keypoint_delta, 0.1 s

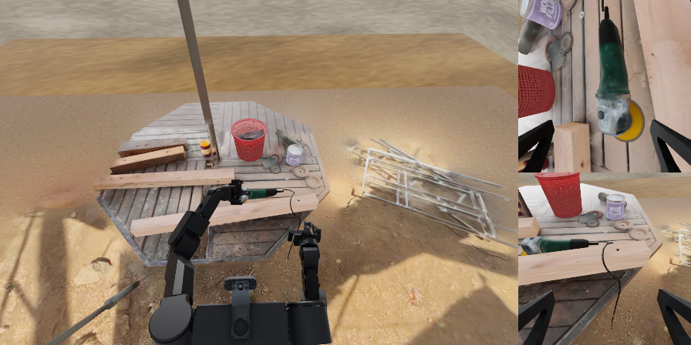R 202 979 485, -2 37 93, 100 1 2, 99. L -98 1062 744, 44 71 55, 1 61 -79, 93. Camera 1243, 0 77 64, 100 0 0

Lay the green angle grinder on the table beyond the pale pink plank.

done
